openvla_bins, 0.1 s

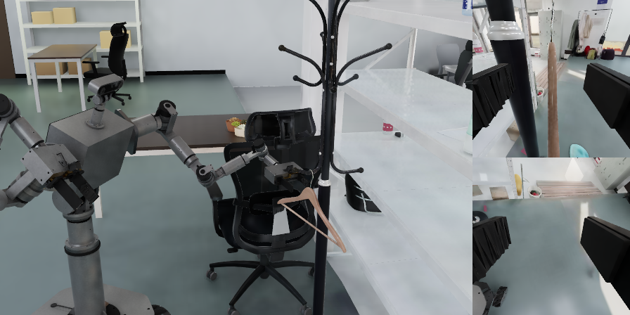R -384 105 1228, 67 74 -5, -19 10 -98, 72. L 255 115 1967, 44 41 -80, -90 15 -42, 72. Base. Camera 1739, 0 -94 -34

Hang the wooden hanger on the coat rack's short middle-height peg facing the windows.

128 128 128 128 128 128 254 131 143 127 128 128 127 255 128 128 128
